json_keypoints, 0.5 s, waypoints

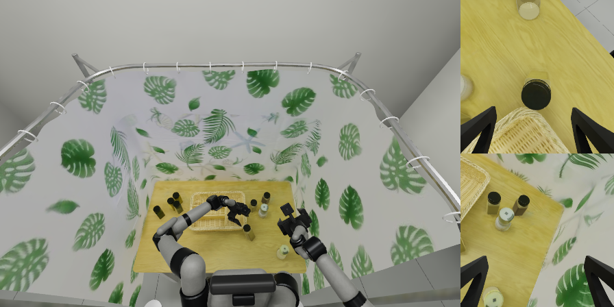R 274 -257 411, 77 -2 -64, 30 -87 38, 89. L 356 -60 178, -42 -51 -75, -77 63 0, 70. Camera -66 33 1265, 65 -3 -76, -5 -100 -1
{"right": {"points": [182.4, -255.4, 487.8, 257.9, -209.7, 389.9, 290.9, -305.0, 431.7]}, "left": {"points": [406.2, 1.4, 268.4, 320.9, -31.1, 178.5, 390.6, -88.3, 178.2]}}

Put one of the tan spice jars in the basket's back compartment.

{"left": {"points": [417.2, 0.6, 249.0, 325.2, -29.7, 164.5, 392.1, -92.9, 164.5]}}
